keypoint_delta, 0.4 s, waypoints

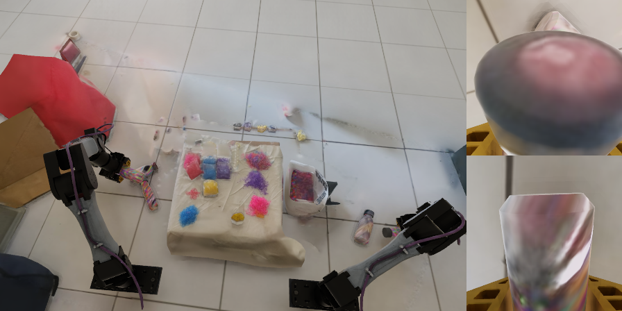R 688 1129 301, 11 99 4, 3 4 -100, 41. L -438 1038 522, 22 97 12, 32 -18 93, 47. Camera 971, 1 87 50, 100 -1 0

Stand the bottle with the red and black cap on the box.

R527538473523503461453498493 L557417506525453557500493598
